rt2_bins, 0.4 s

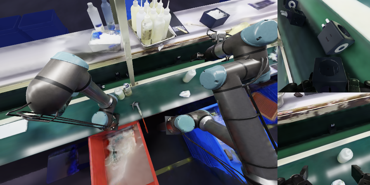R 377 -359 424, 49 1 -87, 2 -100 1, 87. L 378 557 67, 62 -31 -72, -68 24 -69, 58. Camera -67 4 873, 41 4 -91, 4 -100 -2

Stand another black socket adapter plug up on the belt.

0 128 128 128 128 128 128 1 135 121 128 179 128 104 201
